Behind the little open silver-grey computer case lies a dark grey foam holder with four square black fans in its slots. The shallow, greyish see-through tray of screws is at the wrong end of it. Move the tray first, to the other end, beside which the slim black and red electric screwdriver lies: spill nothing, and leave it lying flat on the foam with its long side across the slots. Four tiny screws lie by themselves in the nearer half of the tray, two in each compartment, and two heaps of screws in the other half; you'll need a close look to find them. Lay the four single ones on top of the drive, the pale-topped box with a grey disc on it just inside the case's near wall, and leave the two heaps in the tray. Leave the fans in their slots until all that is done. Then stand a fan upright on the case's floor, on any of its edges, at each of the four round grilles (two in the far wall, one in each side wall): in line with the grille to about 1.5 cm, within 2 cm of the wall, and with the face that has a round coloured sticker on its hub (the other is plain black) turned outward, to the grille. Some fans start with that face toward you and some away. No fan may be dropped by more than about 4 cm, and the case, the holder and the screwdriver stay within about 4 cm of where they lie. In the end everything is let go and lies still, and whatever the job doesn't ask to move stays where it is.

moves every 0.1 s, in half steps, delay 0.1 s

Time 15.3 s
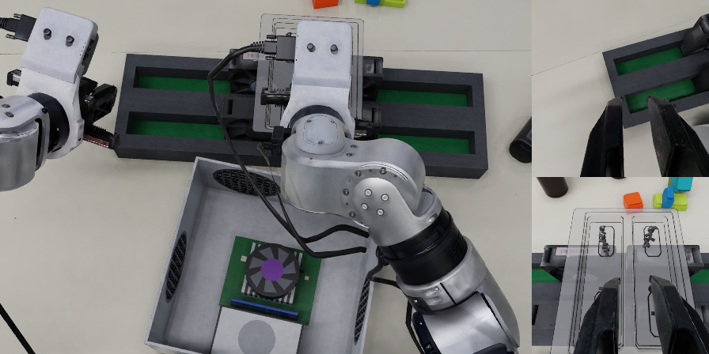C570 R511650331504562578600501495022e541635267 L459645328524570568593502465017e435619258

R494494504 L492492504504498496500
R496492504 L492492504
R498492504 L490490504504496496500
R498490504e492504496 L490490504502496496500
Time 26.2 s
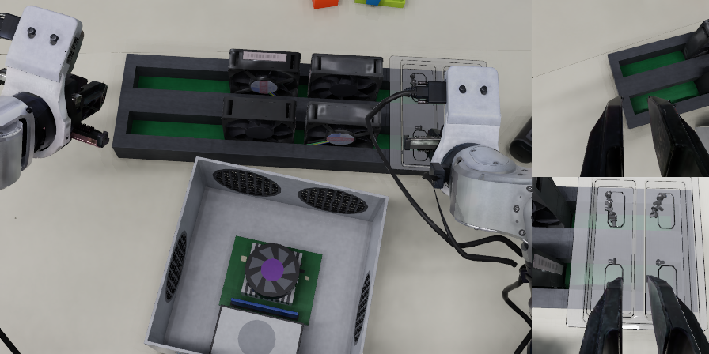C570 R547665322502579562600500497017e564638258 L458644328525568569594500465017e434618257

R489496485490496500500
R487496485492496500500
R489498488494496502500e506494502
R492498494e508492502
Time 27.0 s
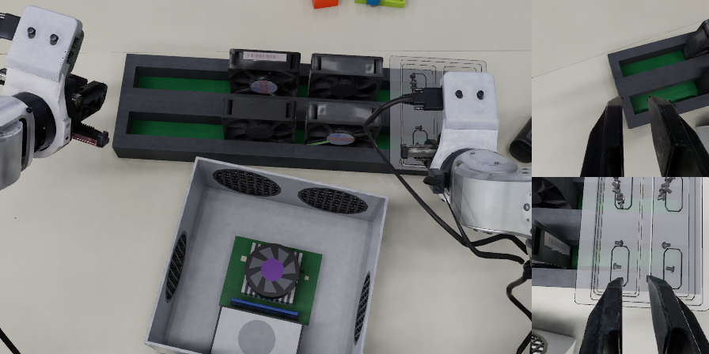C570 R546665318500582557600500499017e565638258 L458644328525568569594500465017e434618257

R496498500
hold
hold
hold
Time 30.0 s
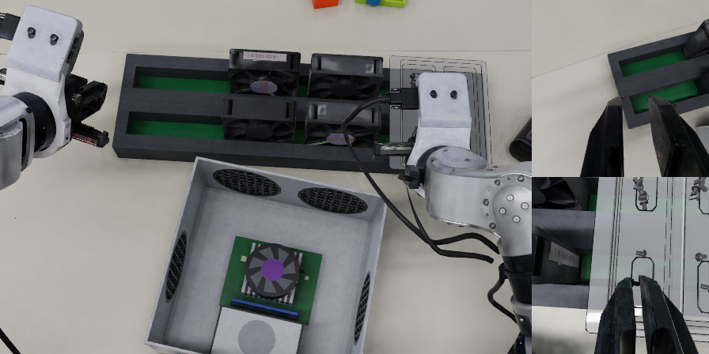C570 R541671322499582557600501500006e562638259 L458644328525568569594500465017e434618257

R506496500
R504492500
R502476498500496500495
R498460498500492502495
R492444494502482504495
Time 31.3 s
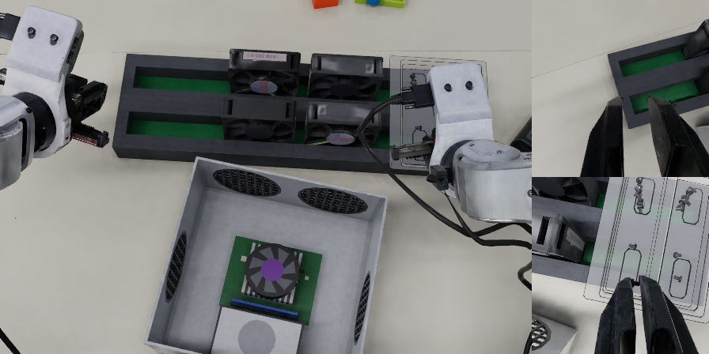C570 R543663319493583555599499514006e566634261 L458644328525568569594500465017e434618257

R494492504
R496496502
hold
hold
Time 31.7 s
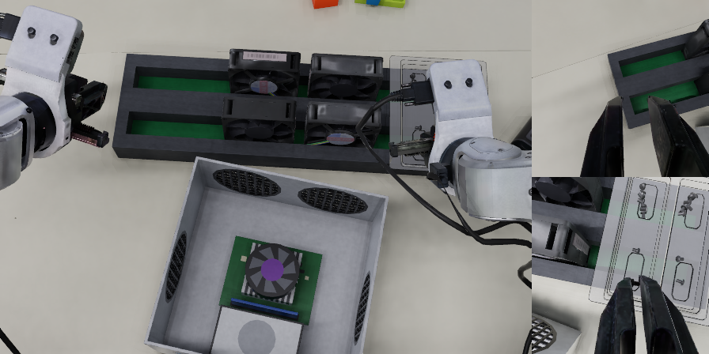C570 R542662320492583556599500514006e566634261 L458644328525568569594500465017e434618257

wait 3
R500498498502494500495
R500496494502490500495
R501492488506476500495
R501492480508466500495
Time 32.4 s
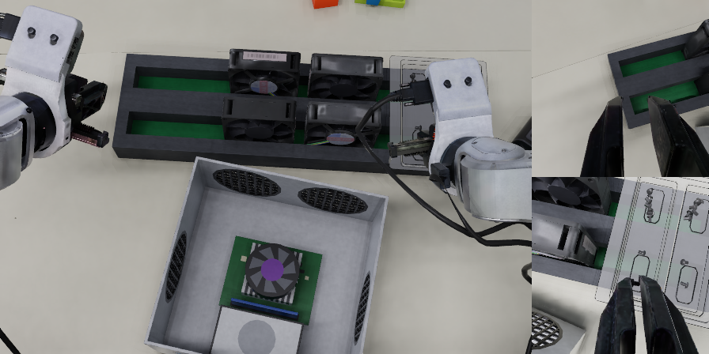C570 R541661319487582556598503519006e567633260 L458644328525568569594500465017e434618257

R501492476510458500495e559466473
R495492474508454500495e561458471
R493494474508454502495
R485494473508452506495
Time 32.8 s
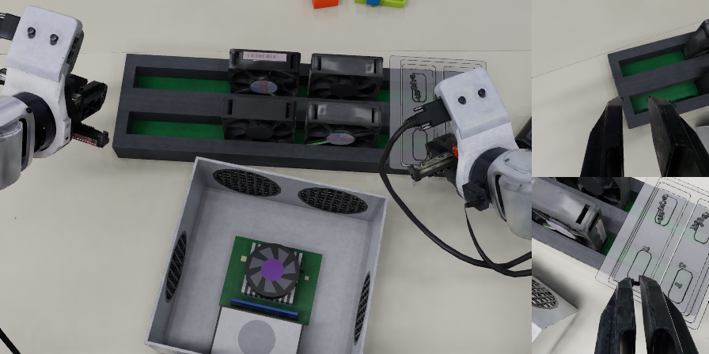C570 R542658316472578556591502542006e576627256 L458644328525568569594500465017e434618257

R489492473508454502495
R484492469508454500495
R472494461504454496495
R462492456500454494495
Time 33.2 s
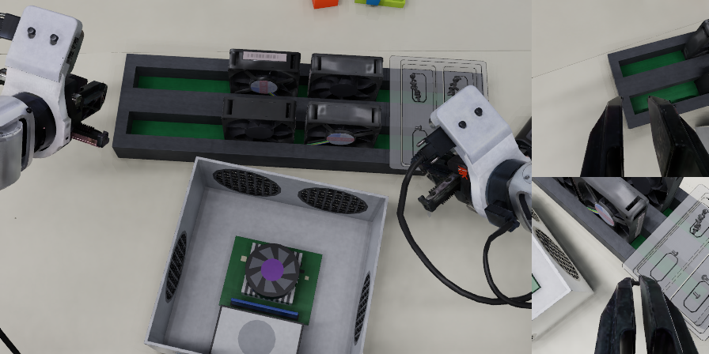C570 R538656311455575548575502567006e581622252 L458644328525568569594500465017e434618257

R451494448496454490495
R449494446495456488495
R472502463496474490495
R472506463496476490495
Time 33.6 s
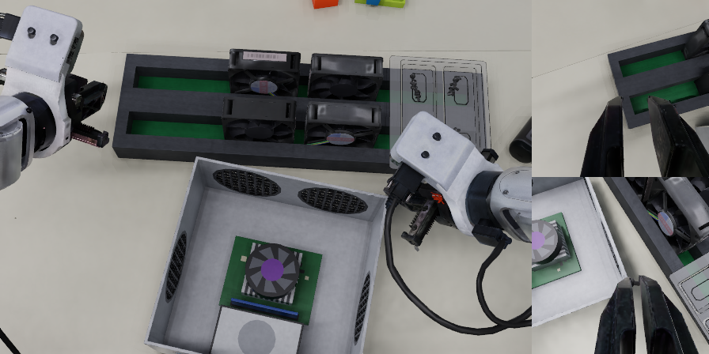C570 R529653302446577533553501585006e581618254 L458644328525568569594500465017e434618257

R460502456494470490495
R468500465496474490495
R470506463496478490495
R462508458495478488495
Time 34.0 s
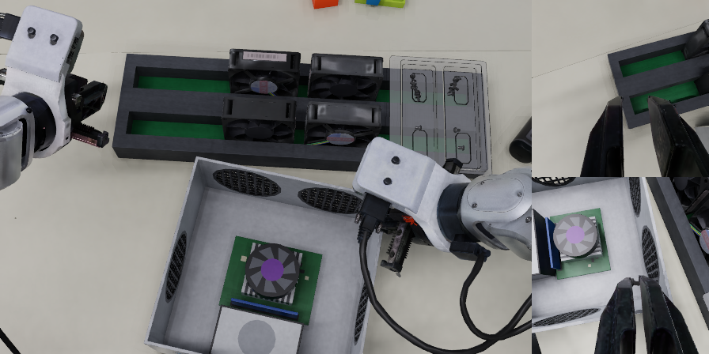C570 R522653295444580521537501593006e579617258 L458644328525568569594500465017e434618257

R452506450495476488495
R453510448495478486495
R453514448495482486495
R451512446495482486495
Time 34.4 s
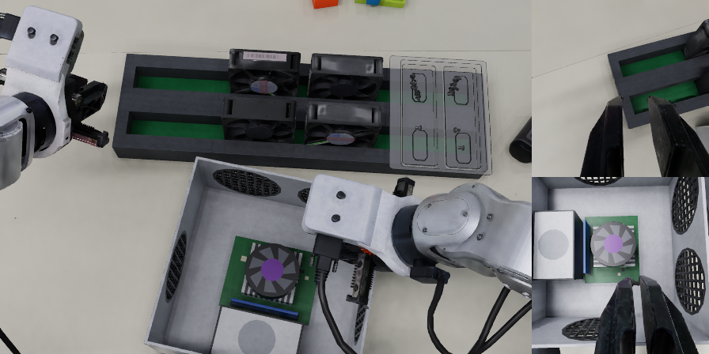C570 R512653287446583511522501598006e573618264 L458644328525568569594500465017e434618257

R470510463497490488495e467492526
R470510467499490488495e467484524
R460518460495490488495
R443524443491484488495
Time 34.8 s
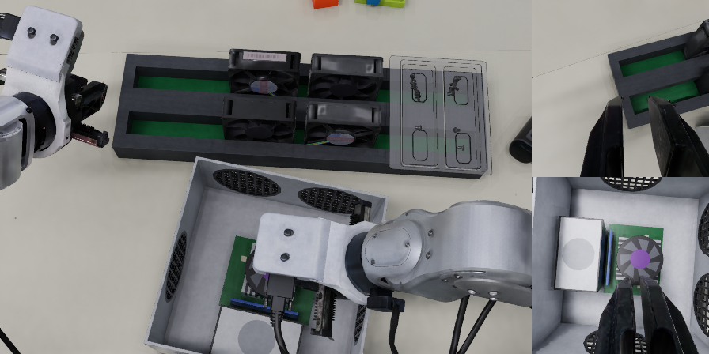C570 R503653280450587507511498599006e565617269 L458644328525568569594500465017e434618257

R470518465495492488495
R483534477495494488495e477486511
R483544485498496490495e482490507
R477548487498496492495
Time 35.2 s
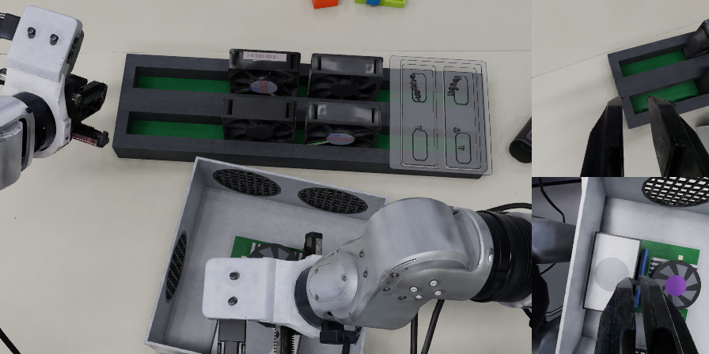C570 R497657272455589501503500600006e556617273 L458644328525568569594500465017e434618257

R482544491500496494495
R488532499
R494528502500500496495e494498502
R496526502e496494502
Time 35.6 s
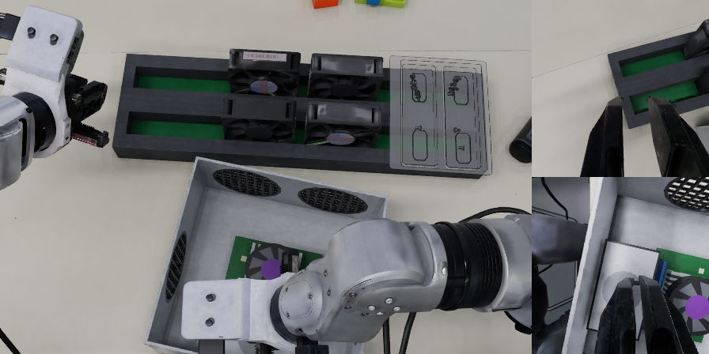C570 R493663270458591498499501600006e552618274 L458644328525568569594500465017e434618257

R498524504
R498522504
R498520504
R498520502
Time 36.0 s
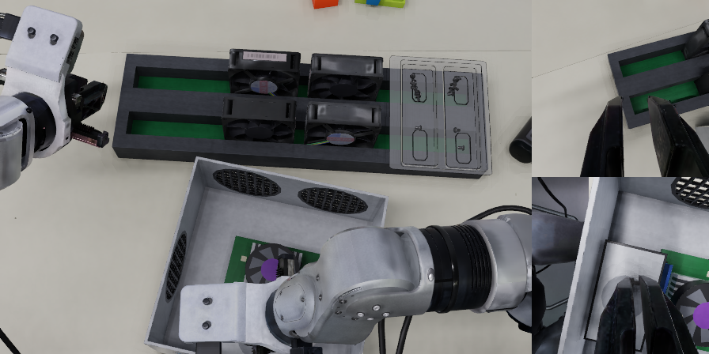C570 R493667270459591498498501600006e552618274 L458644328525568569594500465017e434618257

R498520504500502498495
R498514504
R498508504
R500504504
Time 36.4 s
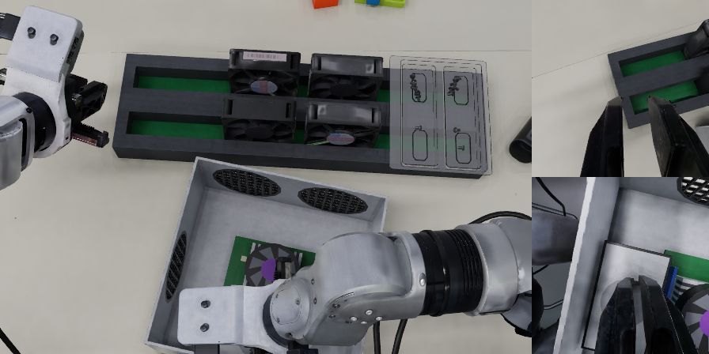C570 R492669269460592498498501600006e551619274 L458644328525568569594500465017e434618257

R500504504
R500504504
R500504504
R500504502
hold
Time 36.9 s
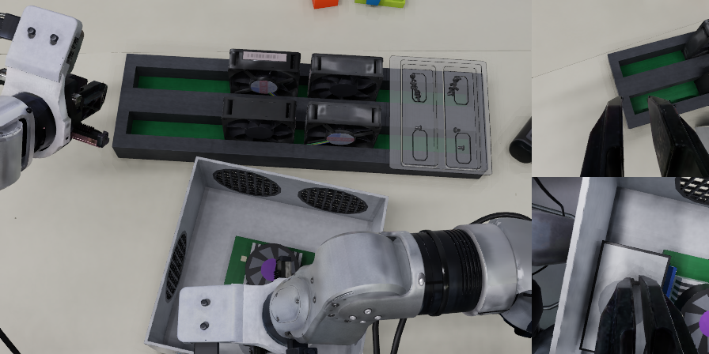C570 R492669270460592498499501600006e551619274 L458644328525568569594500465017e434618257

hold
R500502500500500500514
R500502500500500500511
R502502500500500500507
hold
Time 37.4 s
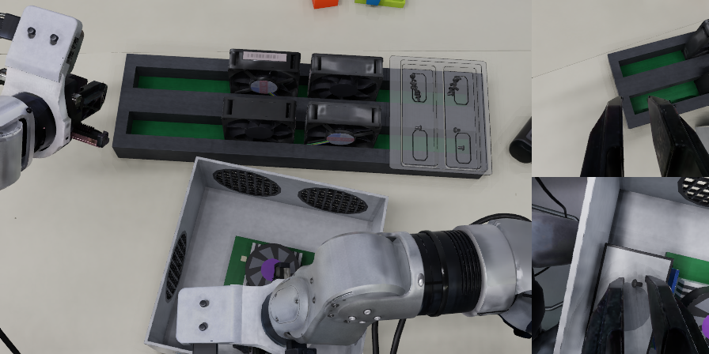C570 R492669269459591497499502600016e551619274 L458644328525568569594500465017e434618257

hold
hold
R506492502
R508484502
R518448509
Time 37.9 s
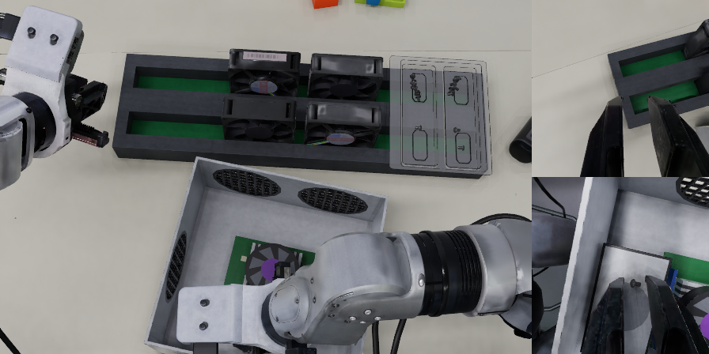C570 R493669270460592498499502600016e552619274 L458644328525568569594500465017e434618257

R523414513
R537420524500504506500
R549444526498508510500
R556458533501510512500e575466472
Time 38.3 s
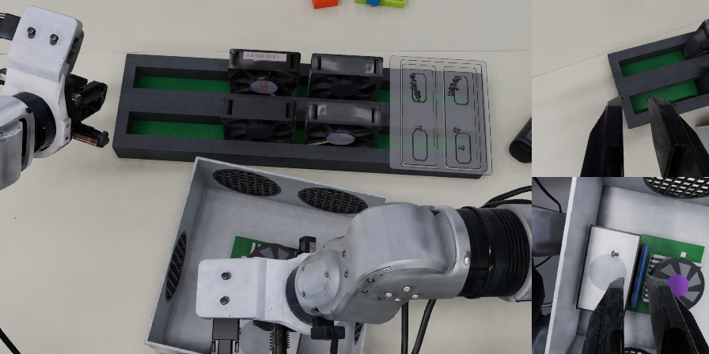C570 R499659274459591500503501600016e557612273 L458644328525568569594500465017e434618257

R556468541505512512500e574470464
R556478543505514514500
R556488541503514516500
R536486530505508512500
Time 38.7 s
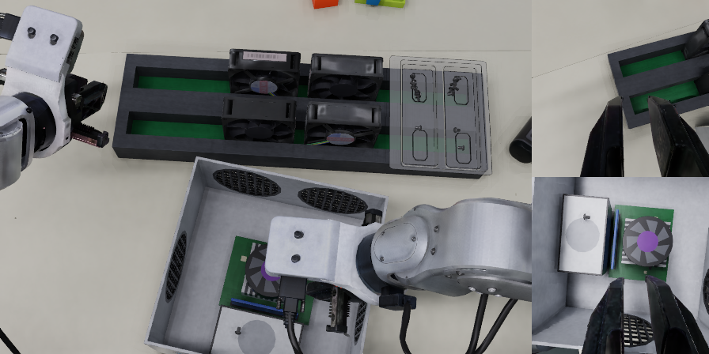C570 R511655281455589504514502599016e571608267 L458644328525568569594500465017e434618257

R534484534507508512500
R542486538507512514500
R560486549507518514500
R536484536507512512500
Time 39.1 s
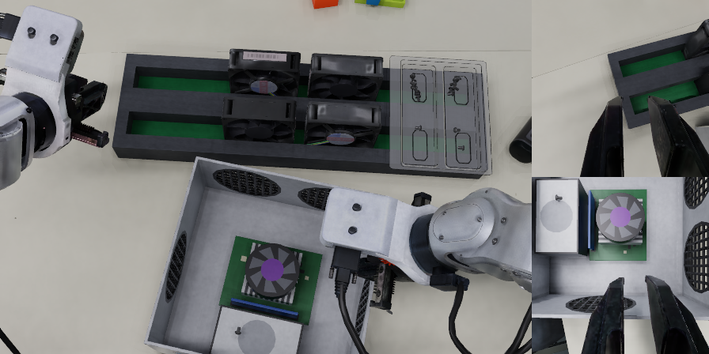C570 R520655286450586509522503597016e579607259 L458644328525568569594500465017e434618257

R538486540509514512500
R548490544507522512500
R559490551509526512500
R557490553509530512500
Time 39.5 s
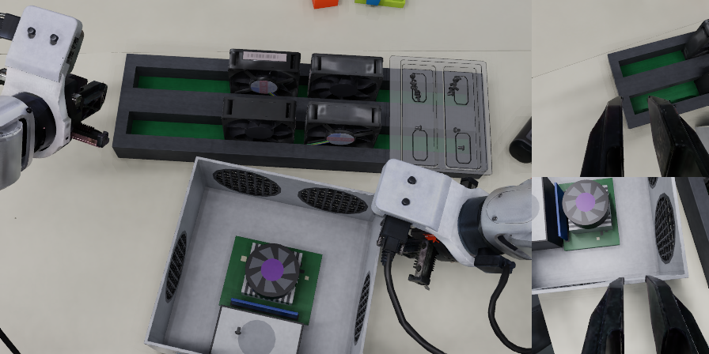C570 R529655292447583516534503594016e584607253 L458644328525568569594500465017e434618257

R561492555511534512500
R544490542510526510500
R544488544510528510500
R550490550510534510500
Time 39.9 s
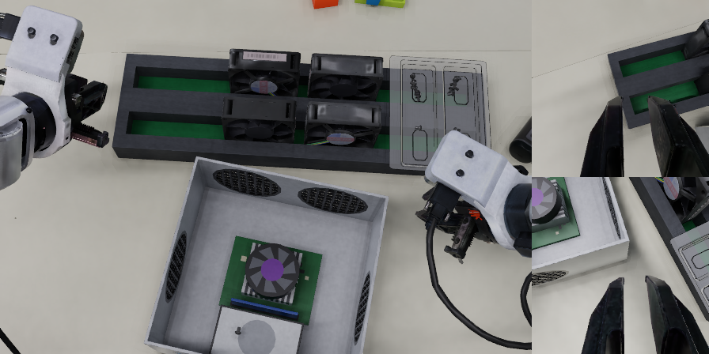C570 R539656299447580529550502587016e586607248 L458644328525568569594500465017e434618257

R542490540508528508500
R540490540508530508500
R544492544508536510500
R546498546506544508500
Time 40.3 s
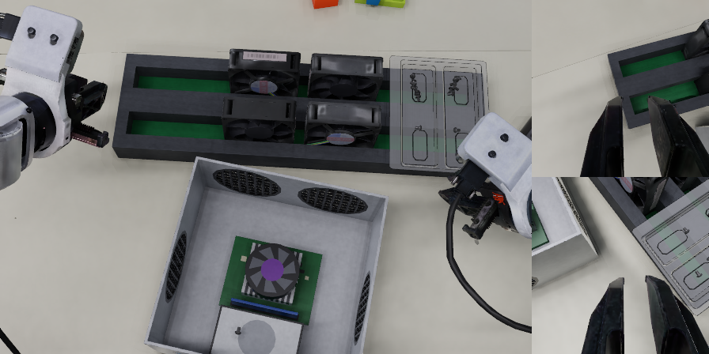C570 R546657305451577540565501576016e587607246 L458644328525568569594500465017e434618257

R538496542506546508500
R522498533504546504500
R513502525502546504500
R505504522502546502500e494528508
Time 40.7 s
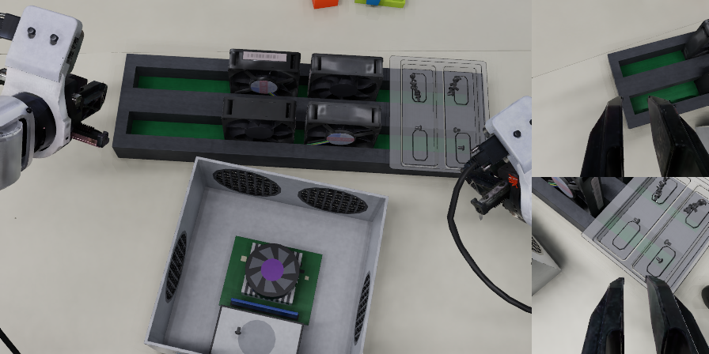C570 R553660311463575554583501555016e587610246 L458644328525568569594500465017e434618257

R503504520502546502500e492532510
R503498522502546502500
R505496524502546500500
R505500520500542502500
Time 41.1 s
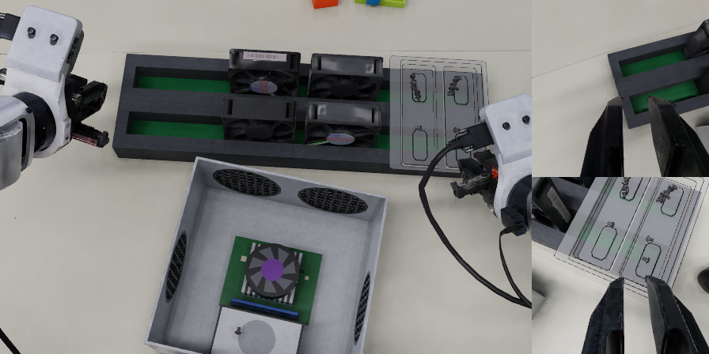C570 R553663314480576562595500530016e585615248 L458644328525568569594500465017e434618257

R507500518502538502500
R509496518504532502500
R507498516502532502500e484534509
R507498518502534502500e481538511
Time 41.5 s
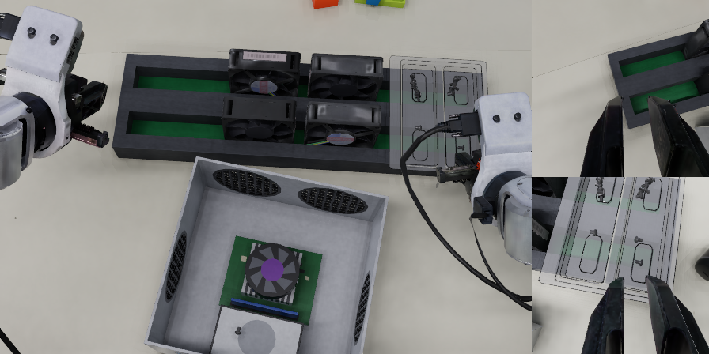C570 R553665316494576564600500509016e583620251 L458644328525568569594500465017e434618257

R507494518502530502500
R511488514504520500500
R504488510504510502500
R500484508
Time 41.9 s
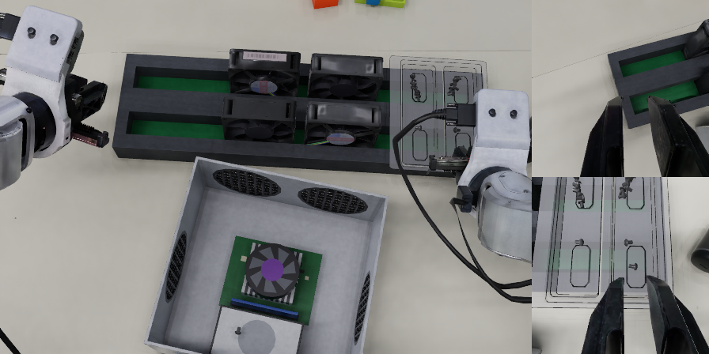C570 R554667318504577564600499494016e580625253 L458644328525568569594500465017e434618257

R498488506
R498488506
R498486506
R498488504
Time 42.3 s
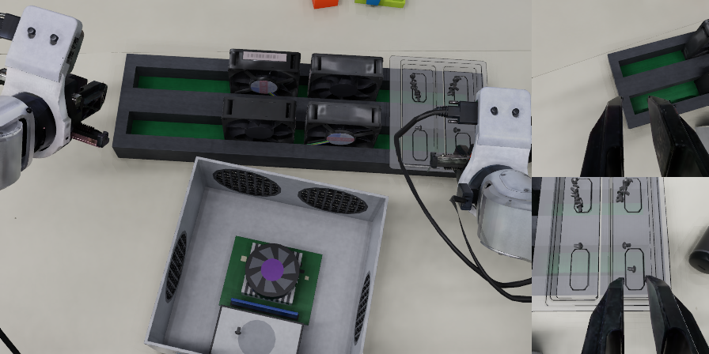C570 R554666318505577564600500493016e580625253 L458644328525568569594500465017e434618257

R498492504
R498492504
R500496502
hold
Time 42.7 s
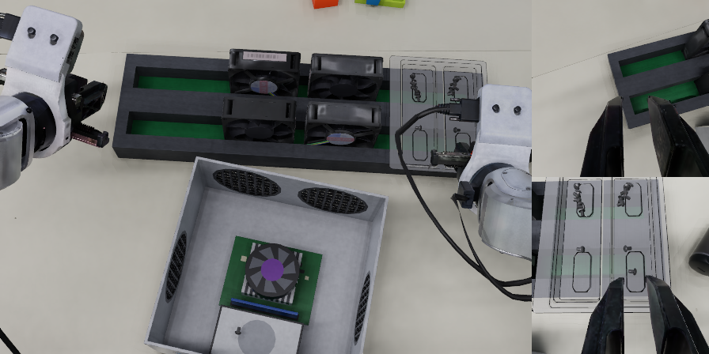C570 R554665318504576565600501493016e580625253 L458644328525568569594500465017e434618257

hold
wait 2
R500510506
R500518510
R503524514
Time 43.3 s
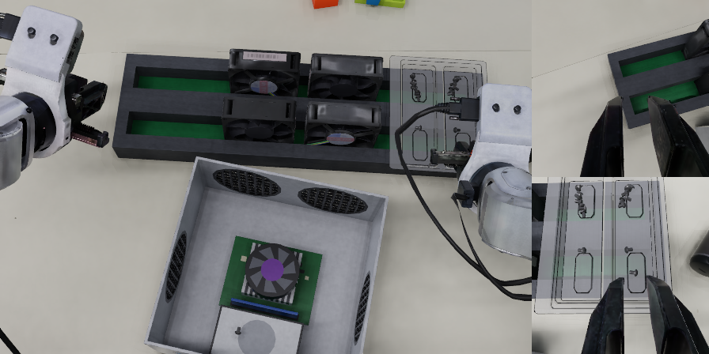C570 R554666319504576565600501493016e580625253 L458644328525568569594500465017e434618257

R502524510
R504522508e488522503
R502520506e488524501
R504520504
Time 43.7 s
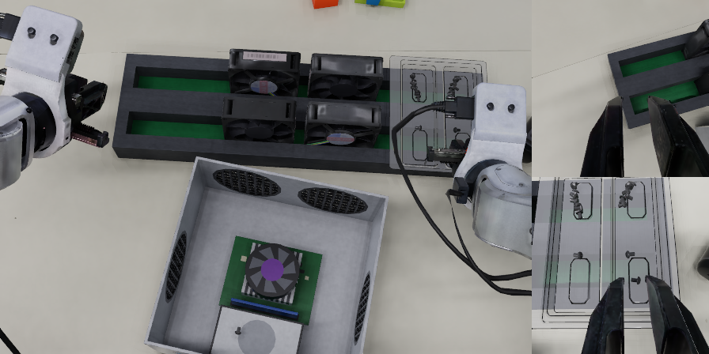C570 R554669321503576565600502493016e578627254 L458644328525568569594500465017e434618257

R506516504
R502516500
R502512498
R502510496
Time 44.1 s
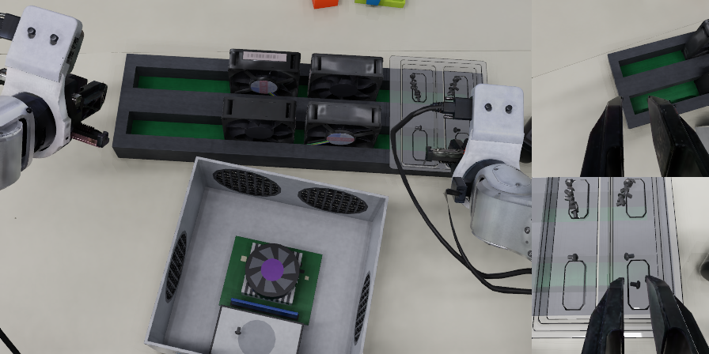C570 R554671322504575566600501493016e577629253 L458644328525568569594500465017e434618257

R500508496
R500508496
R500508496
R500506496
R500504498
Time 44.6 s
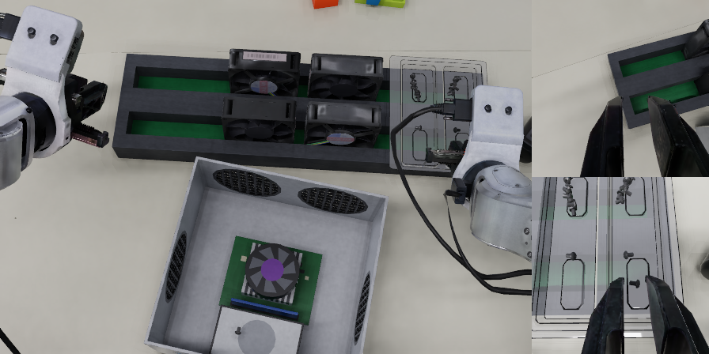C570 R554671321504576565600501493016e577629253 L458644328525568569594500465017e434618257

hold
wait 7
R500502500500498498484
R500502500500498498484
R504502498498500498495
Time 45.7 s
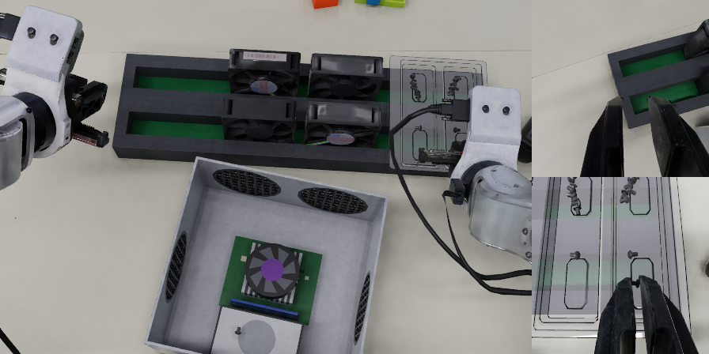C570 R554671322503576565600501494006e577629253 L458644328525568569594500465017e434618257

R504502498498500498495
R502502498498500500495
R502498500
R502492500
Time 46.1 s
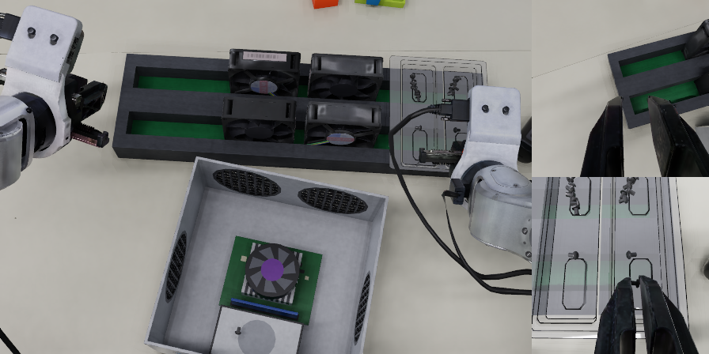C570 R554672322503576565600501494006e577629254 L458644328525568569594500465017e434618257

R502476498500498500495
R500460496500494500495
R492444494502482504495
R486434493504470506495e518476491
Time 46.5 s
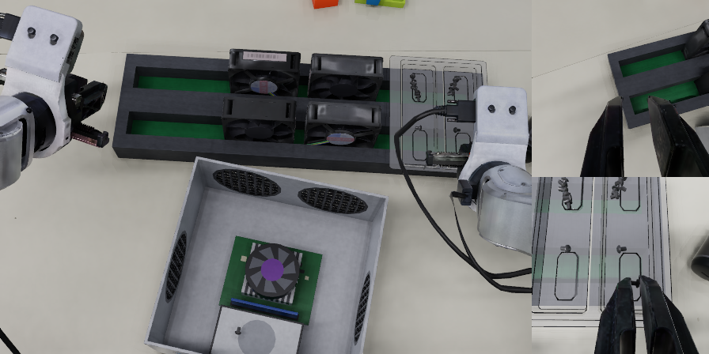C570 R556669320504577563600498496006e578627253 L458644328525568569594500465017e434618257

R486452497504476506495e512486493
R486470503506488504495
R496484506506498502495
R496484506506500502495
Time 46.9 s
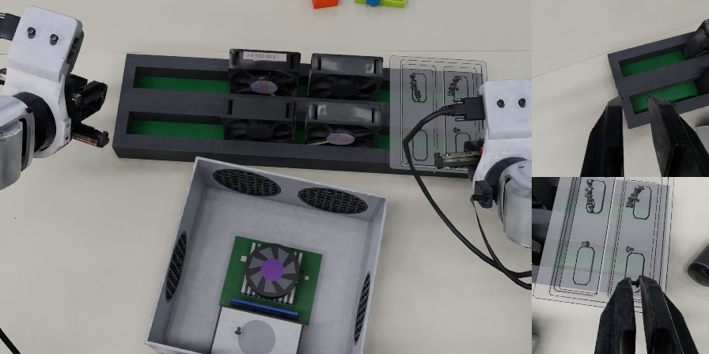C570 R554664318496578563600499507006e580625252 L458644328525568569594500465017e434618257

R496488506
R496488506
R498490506
R498492504
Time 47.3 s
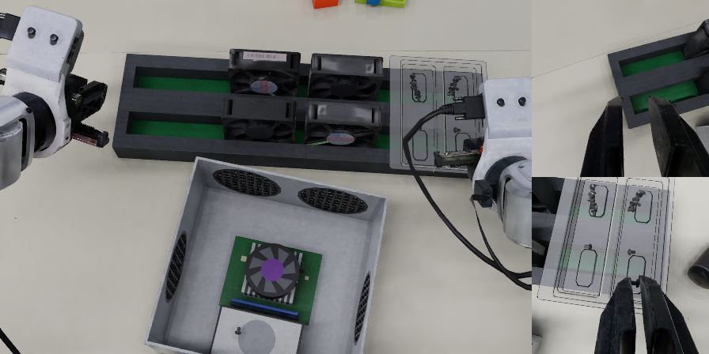C570 R554663319495577564600500507006e580625252 L458644328525568569594500465017e434618257

R498496502
R498496502
hold
hold
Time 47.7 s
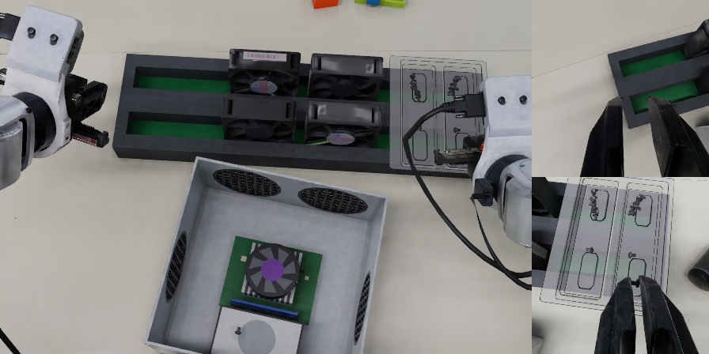C570 R554662319495576565600500507006e580625252 L458644328525568569594500465017e434618257

hold
R500498498500494500495
R498496496500488500495
R497494488500476500495
R495492484502466500495
R495490478502458500495
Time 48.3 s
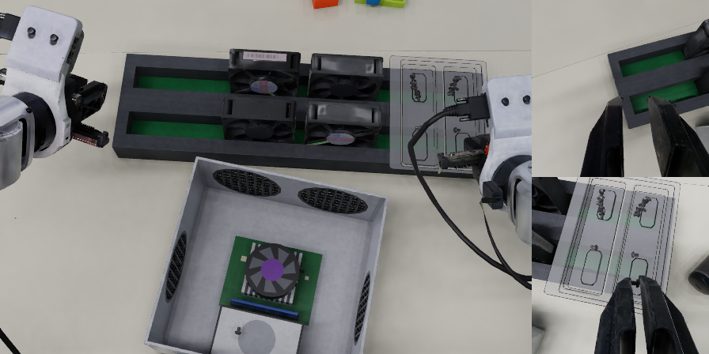C570 R554661318489575565599501516006e582623251 L458644328525568569594500465017e434618257

R493494476500454500495
R495494474500452500495
R495498472498452498495
R493496472500454498495
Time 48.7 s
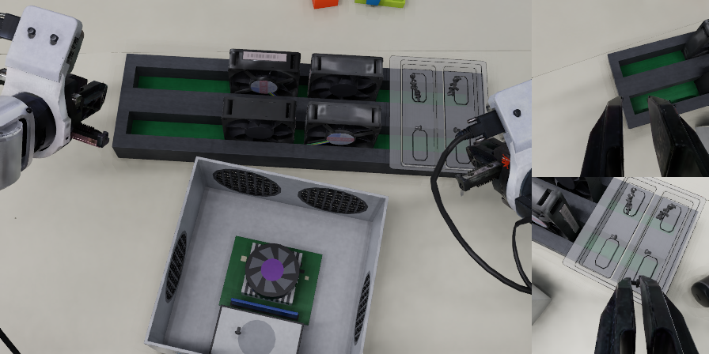C570 R553658315470574560591502542006e585618248 L458644328525568569594500465017e434618257

R491498472500454498495
R478494469500454498495
R470496463498454496495
R454494454496454494495
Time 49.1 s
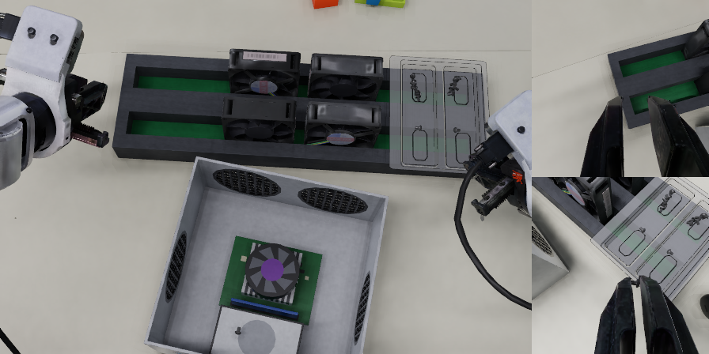C570 R550656310455574550575501566006e587614245 L458644328525568569594500465017e434618257

R445496449494456490495
R462502462494472492495
R462506460492474492495
R454504454492468490495
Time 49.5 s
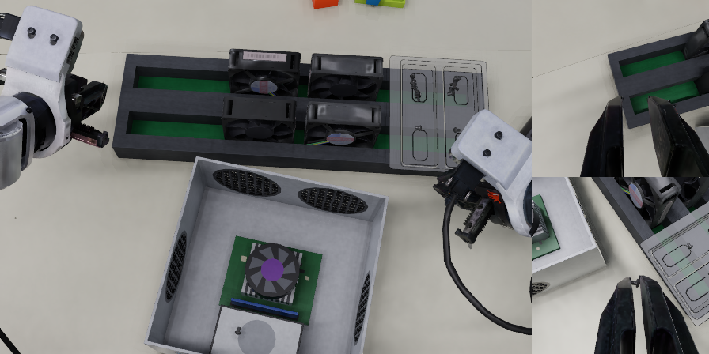C570 R542654303447576537557500582006e586611247 L458644328525568569594500465017e434618257

R460502462494474492495
R460508458494474490495
R452508452492472490495
R450506454494472490495
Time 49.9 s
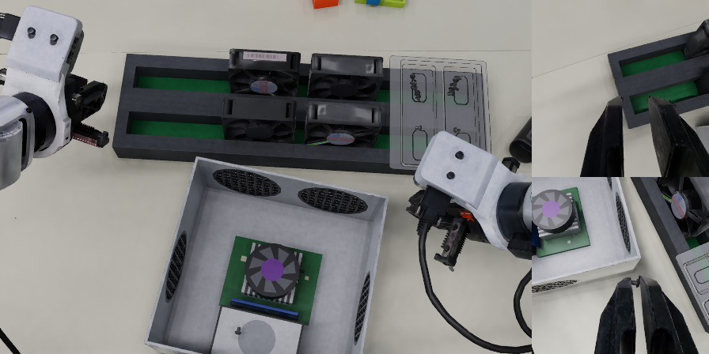C570 R533652297444579526542500591006e585611249 L458644328525568569594500465017e434618257

R452510452492478490495
R448512450491480488495
R439512445491478488495e466524546
R464514460494486490495e475520531
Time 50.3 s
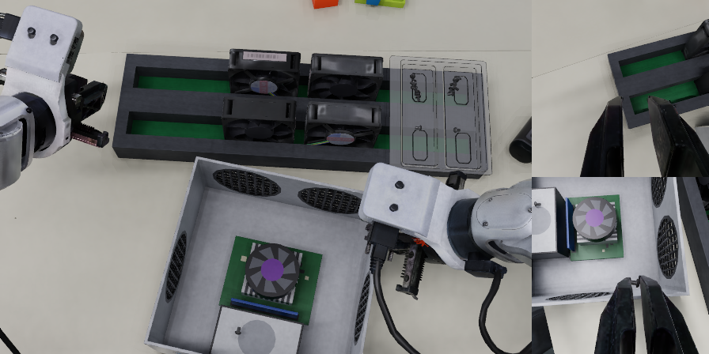C570 R522652289445582515526500597006e582612255 L458644328525568569594500465017e434618257

R466512462496490490495
R456508462498488490495
R439510447494484490495
R464512464496490490495
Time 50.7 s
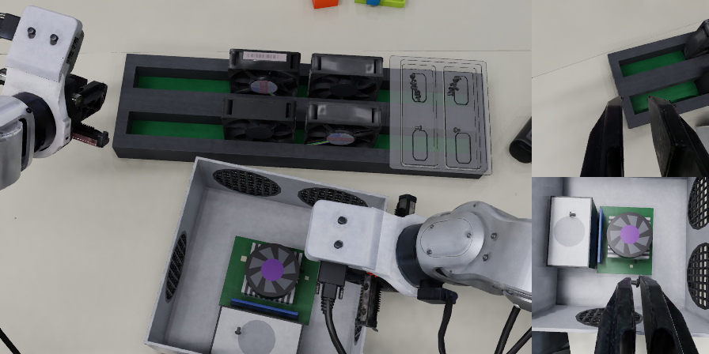C570 R513653282448585509516500599006e575615263 L458644328525568569594500465017e434618257

R466516462493492488495e461490532
R458518462497490488495e454478534
R439524443489484486495
R462524458490492490495
